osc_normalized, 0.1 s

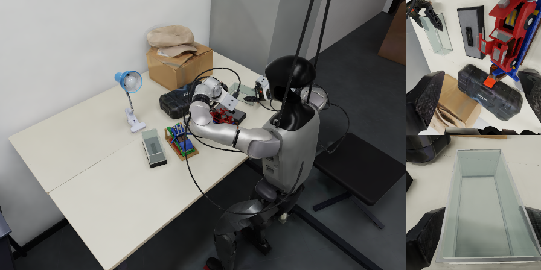R 381 -308 35, 89 18 -42, 20 -98 0, 82. L 323 -21 182, 20 -52 -83, -4 84 -54, 82. Camera -321 718 961, 50 -50 -71, -70 -71 0

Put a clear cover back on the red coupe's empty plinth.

[0.003, 0.006, 0.001, 0.003, -0.001, 0.005, -0.01, 0.000, 0.000, 0.000, 0.000, 0.000, 0.000, -0.99]
